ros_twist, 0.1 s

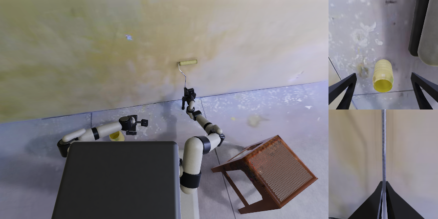R 626 -192 277, 96 28 -1, 28 -96 -2, 5. L 305 183 277, 2 0 -100, -100 -2 -2, 89. Camera -126 -40 1387, 46 1 -89, 0 -100 -1

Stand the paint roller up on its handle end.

right_twist: {linear: {x: 0.023, y: 0.002, z: -0.012}, angular: {x: 0.00, y: 0.00, z: 0.00}}
right_gripper: {position: 0.000}
left_twist: {linear: {x: 0.000, y: 0.000, z: 0.000}, angular: {x: 0.00, y: 0.00, z: 0.00}}
left_gripper: {position: 0.089}
